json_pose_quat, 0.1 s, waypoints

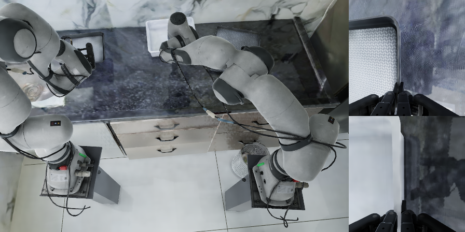R 653 13 37, 29 3 -96, -94 -17 -29, 5. L 487 483 103, 46 9 -88, -86 -18 -47, 4. Camera -280 -11 1125, 44 1 -90, 5 -100 1
{"right": {"position": [0.653, 0.013, 0.037], "rotation": [0.105, -0.756, 0.637, -0.104], "gripper": 0.005}, "left": {"position": [0.487, 0.483, 0.103], "rotation": [0.186, -0.753, 0.612, -0.155], "gripper": 0.004}}

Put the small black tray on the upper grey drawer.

{"right": {"position": [0.656, 0.012, 0.034], "rotation": [0.105, -0.749, 0.648, -0.090], "gripper": 0.000}, "left": {"position": [0.487, 0.484, 0.102], "rotation": [0.185, -0.755, 0.610, -0.151], "gripper": 0.000}}
